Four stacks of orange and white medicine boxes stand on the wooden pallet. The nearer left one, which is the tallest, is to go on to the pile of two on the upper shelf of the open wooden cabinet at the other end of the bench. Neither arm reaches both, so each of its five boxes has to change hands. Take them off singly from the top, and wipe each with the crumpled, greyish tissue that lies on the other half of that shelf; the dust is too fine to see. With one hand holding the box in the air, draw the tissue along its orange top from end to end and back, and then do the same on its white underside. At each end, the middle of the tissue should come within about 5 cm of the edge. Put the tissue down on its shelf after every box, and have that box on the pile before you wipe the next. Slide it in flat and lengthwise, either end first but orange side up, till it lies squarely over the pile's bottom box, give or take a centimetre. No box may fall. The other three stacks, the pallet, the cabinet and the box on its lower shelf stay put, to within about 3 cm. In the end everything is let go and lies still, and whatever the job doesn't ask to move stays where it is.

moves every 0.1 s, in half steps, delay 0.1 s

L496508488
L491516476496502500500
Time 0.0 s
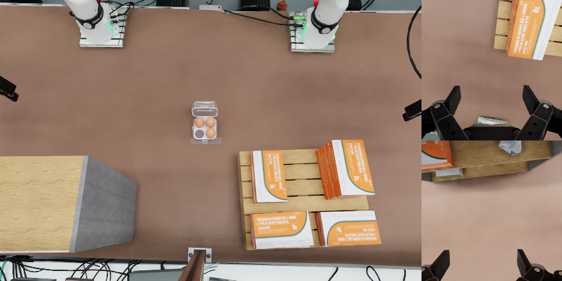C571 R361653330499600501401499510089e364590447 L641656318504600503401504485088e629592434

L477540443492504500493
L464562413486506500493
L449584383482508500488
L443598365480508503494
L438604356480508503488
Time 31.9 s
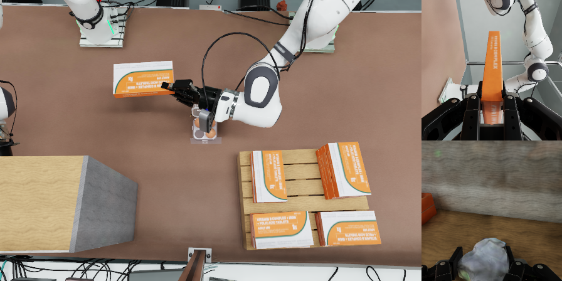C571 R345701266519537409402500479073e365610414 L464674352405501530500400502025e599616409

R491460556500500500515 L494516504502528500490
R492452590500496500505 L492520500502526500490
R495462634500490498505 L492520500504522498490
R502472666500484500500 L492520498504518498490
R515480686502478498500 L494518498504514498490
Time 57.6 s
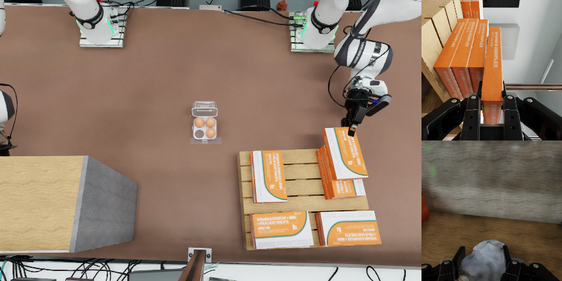C571 R343701264518537409402501481054e366613411 L624712323464500407500400500025e631598423

R502502504 L498498504
R502490510 L498484508
R502480516 L498468514
R503470548 L483428528500504500490
R502462580500496500490 L469386543500508500490
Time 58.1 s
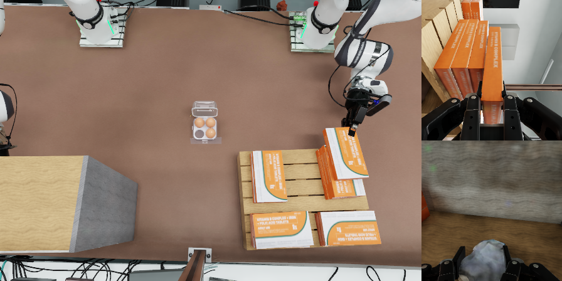C571 R343700264519537409402501480054e365611413 L625712323464501407500400499025e631597426

R503460614500492500490 L415374552498522500490
R506456638498490500490 L365374555496534502490
R506454650496488500490 L321396555494542502490
R508456656494488500490 L299424549496548502490
R520452656494484500490 L295442543498550502490
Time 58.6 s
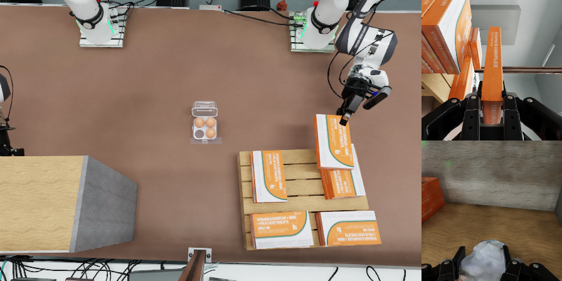C571 R342698283523539411403502476054e363602425 L603696330447500415500400500025e630590440

R532448655492482500490 L299452539498550500490
R568434642492476500490 L305452533498550500490
R595422630492472500490 L307450527498550500490
R623412617492468500490 L307448525498552500490
R639406606492466500490 L305452523498552500490
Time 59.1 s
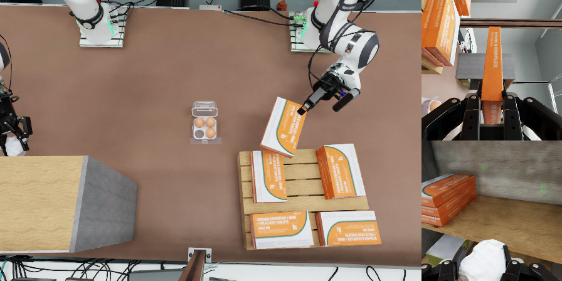C571 R352692306536539415408502462054e361592444 L567691337423500436501400500025e624589443

R647406602492466498490 L305456523498550498490
R647408600494466496490 L304466519500550498490
R641410598494466496490 L302472519500550498490
R637410599494466496490 L300476515500552498490
R637410599494468496490 L300478513500552498490
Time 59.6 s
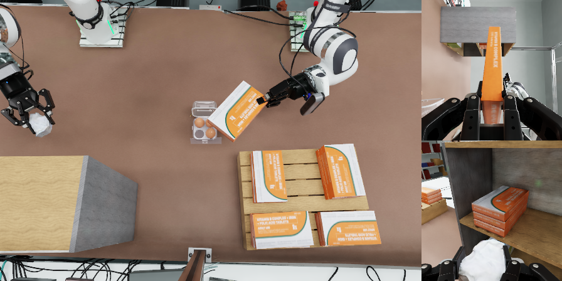C571 R379679321555538426419501441053e361587464 L532683343407499464501400500025e618591439

R637410599494468496490 L300478511500552498490
R637410599494468494490 L298478511500550500490
R635410597494466494490 L298476511500550500490
R631412597494466494490 L296476513498550500490
R630412595494468494490 L296476513498550498490
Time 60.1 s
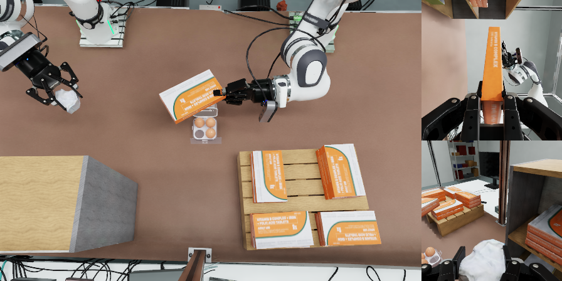C571 R403668335570537438433501426053e360587478 L500679347400499492501400499025e609597429

R626430591496470496490 L306476509498546498490
R622448587496472496490 L316478507498544498490
R598484568496480496490 L354482502498534500490
R573516548496488496490 L388486499498526500490
R549534529496496494490 L430492496498516500490
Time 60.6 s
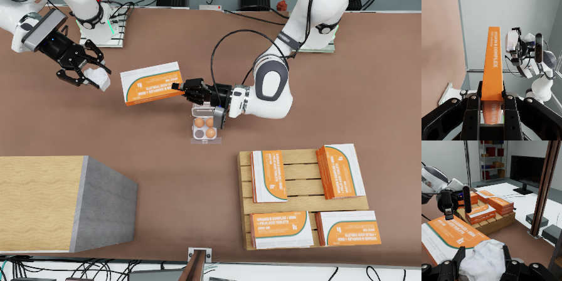C571 R427662350581537453450501414053e359588486 L468676351402500520500400499025e597609418

R536542515496500494490 L458490497498510500490
R528538503494502494490 L476486501498506500490
R524534495494504496490 L482484504
R518516490494504496490 L484482508
R512506492494504498490 L484478508
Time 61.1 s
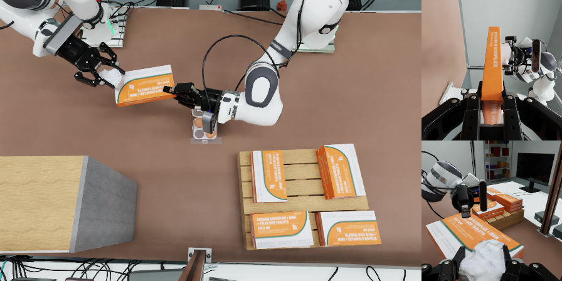C571 R432670353582535454450502413053e359588484 L465678350403501523499400499025e593614414

R508500492496504498490 L482474506
R508498492 L484474506
R508498492 L486478504
R508500494 L492484502
R506504496 L496490500
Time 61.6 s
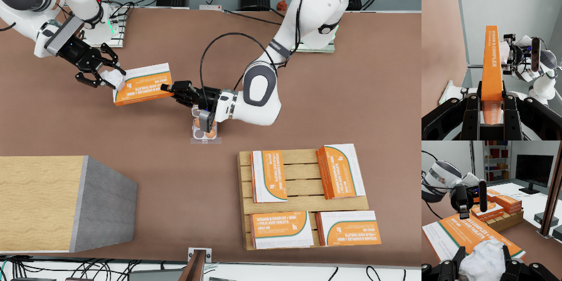C571 R433669353582534453450502414053e360588483 L463676351403501524499400500026e593614415

R504508498 L500494500
R502510498 L500494500
R500510498 L500496500
R500508500 L500494500
R500508500 L500494500
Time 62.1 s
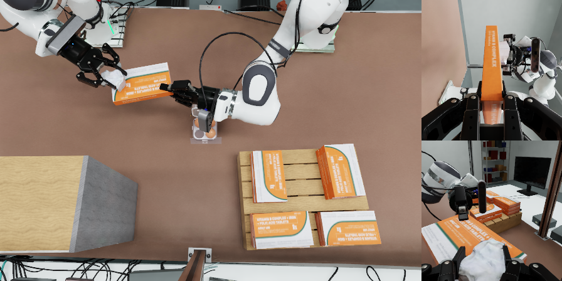C571 R433669352581533452449501414053e360588483 L463676351403501524499400500026e593614415

R500506500 L500494500
L502494500
L502494498
L502494498
L502496498
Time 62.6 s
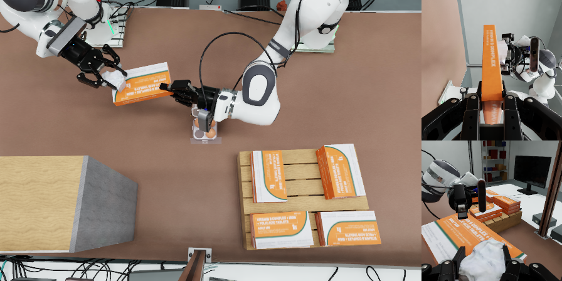C571 R433670352581534452449501414053e360588482 L463675351403501525499400500026e593614415

L500496498
R522500505 L500496498
R544500513 L500496498
R589504526
R625506537500496502490
R649512544500494502490
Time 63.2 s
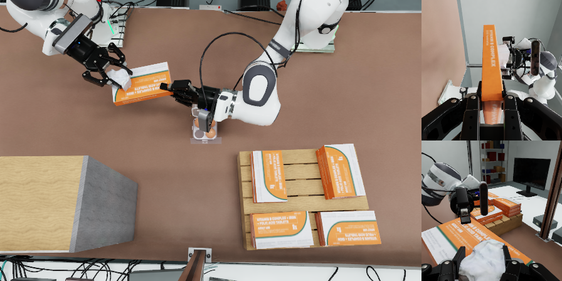C571 R440669354581532451448501415053e360588482 L463675351403500525499400500026e593614415

R655516546502494504490
R631518537502496504490
R607518527502496504490
R564516514 L500496498
R534516505
